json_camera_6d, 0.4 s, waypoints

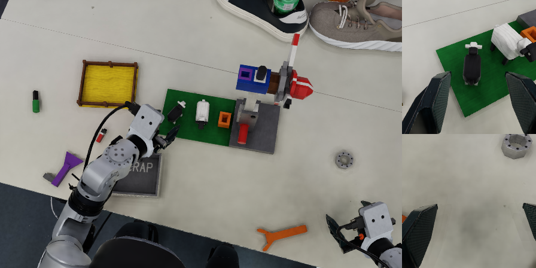R 311 166 900, -30 -51 81, 94 -32 15, 82. L -75 -30 932, 52 -50 69, 80 57 -19, 52. Camera 947, 0 -29 -96
{"right": {"position": [0.311, 0.166, 0.900], "rotation": [-0.183, -0.799, -0.573, 0.937, -0.319, 0.145], "gripper": 0.082}, "left": {"position": [-0.075, -0.030, 0.932], "rotation": [0.304, -0.648, -0.699, 0.797, 0.575, -0.187], "gripper": 0.052}}

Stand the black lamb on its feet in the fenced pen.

{"right": {"position": [0.311, 0.166, 0.900], "rotation": [-0.183, -0.798, -0.573, 0.937, -0.319, 0.145], "gripper": 0.082}, "left": {"position": [-0.056, -0.050, 0.981], "rotation": [0.322, -0.628, -0.709, 0.768, 0.611, -0.192], "gripper": 0.052}}
